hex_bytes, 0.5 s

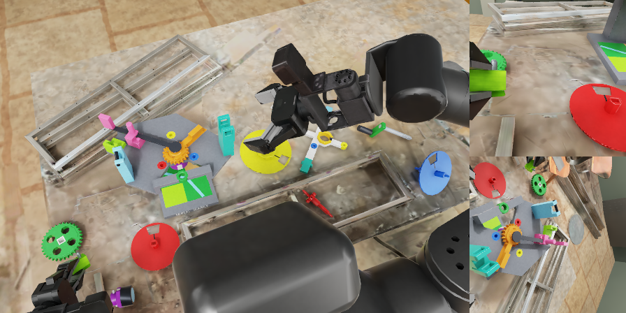R 24 550 410, -80 57 18, 22 0 98, 106. L -368 811 188, -6 62 78, 23 77 -59, 24. Camera 877, 0 86 52, 100 0 0

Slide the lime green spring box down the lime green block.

80080080080080080000183B7D984E69D6E6C4BFFF
